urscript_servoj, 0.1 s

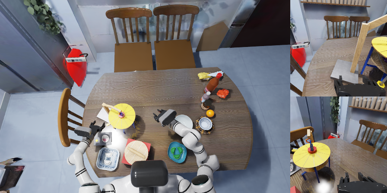R joints 27 109 -87 -122 -142 -86 175, 424 -89 261, 63 45 -63, 63 -78 7, 33. L joints 3 -121 60 95 126 63 -130, 417 320 122, 78 -22 -59, -26 -97 3, 64. Camera 71 -10 1302, 42 -1 -91, -5 -100 -2
servoj([0.4663, 1.9104, -1.5167, -2.1263, -2.4730, -1.4926, 3.0546]) # right
rq_move(126) # right
servoj([0.0453, -2.1187, 1.0483, 1.6593, 2.2067, 1.1038, -2.2762]) # left
rq_move(0) # left

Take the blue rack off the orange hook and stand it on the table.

servoj([0.6026, 1.8971, -1.5421, -2.0705, -2.4779, -1.5513, 3.1027]) # right
rq_move(128) # right
